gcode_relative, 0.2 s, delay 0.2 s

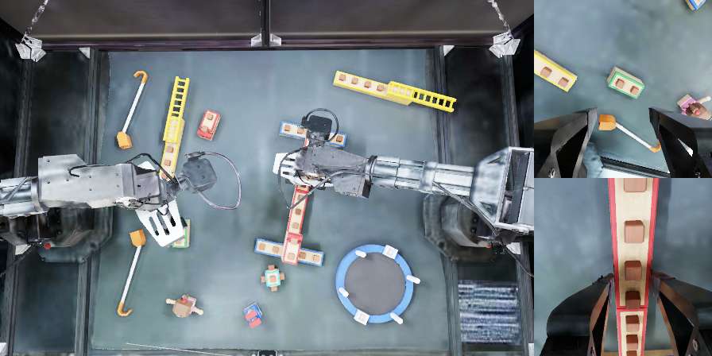R 94 -89 34, 1 -1 -100, -21 -98 1, 31. L 6 187 165, -16 -3 -99, -86 -49 16, 49. Camera 0 -7 853, 11 1 -99, 0 -100 -1

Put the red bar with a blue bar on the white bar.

T1 G91 G1 X-1.0 Y-1.9 Z-1.7 A-0.1 B0.0 C0.0 S0.0
T2 G91 G1 X0.1 Y1.3 Z-12.2 A2.9 B2.4 C6.4 S52.4
